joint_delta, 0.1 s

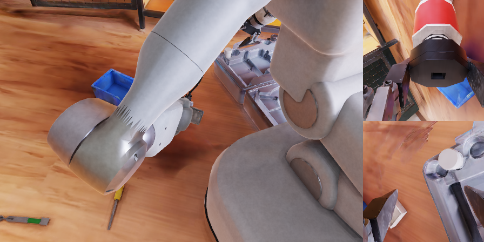R joints -3 44 -72 92 137 4 26, 508 -110 179, 44 35 -83, -30 -81 -51, 73. L joints 89 -38 2 -102 74 22 1, 358 239 159, 82 -21 -54, -37 52 -77, 52. Camera -350 484 867, 60 -26 -75, -40 -92 0

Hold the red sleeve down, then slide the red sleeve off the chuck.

R484514530488518471483501 L494462481541479481422459
